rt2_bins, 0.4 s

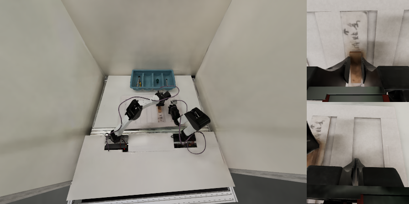R 304 -210 31, 91 4 -41, 5 -100 0, 2. L 339 -93 41, 49 3 -87, 3 -100 -2, 29. Camera -181 -1 968, 51 -3 -86, -3 -100 1

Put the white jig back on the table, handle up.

0 128 128 128 128 128 128 248 128 128 128 128 128 128 255
